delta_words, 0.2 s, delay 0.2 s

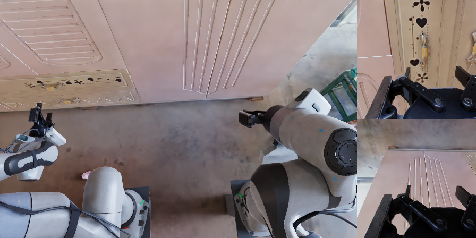R 234 639 232, -4 86 50, -100 0 -8, 88. L -640 1020 394, -8 18 98, 1 98 -18, 88. Camera 1445, -1 95 31, 100 1 0

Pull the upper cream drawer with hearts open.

L right 3 down 5 away 44 tipaway 1 close 33
